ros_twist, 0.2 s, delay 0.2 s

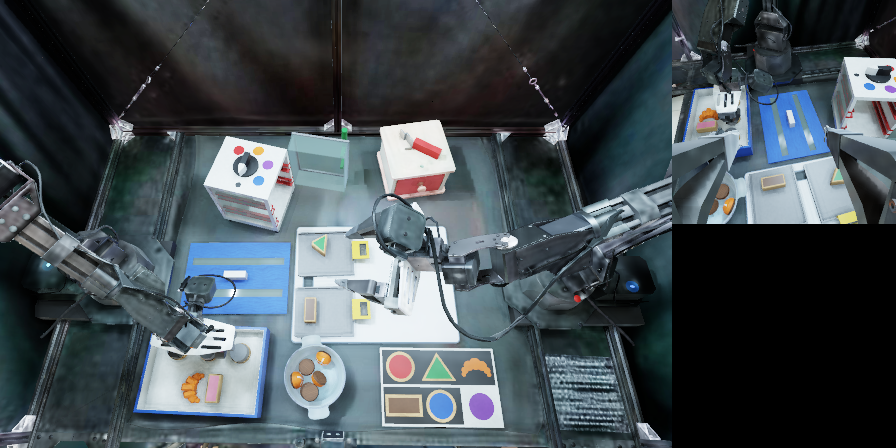R -54 -23 328, 17 86 -48, 98 -19 0, 61. L -150 261 37, 2 1 -100, 3 100 1, 50. Camera -255 -14 878, 42 1 -91, 1 -100 -1

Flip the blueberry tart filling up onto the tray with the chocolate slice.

right_twist: {linear: {x: 0.000, y: 0.000, z: 0.000}, angular: {x: 0.00, y: 0.00, z: 0.00}}
right_gripper: {position: 0.061}
left_twist: {linear: {x: 0.003, y: 0.008, z: -0.011}, angular: {x: 0.05, y: -0.05, z: 0.00}}
left_gripper: {position: 0.050}
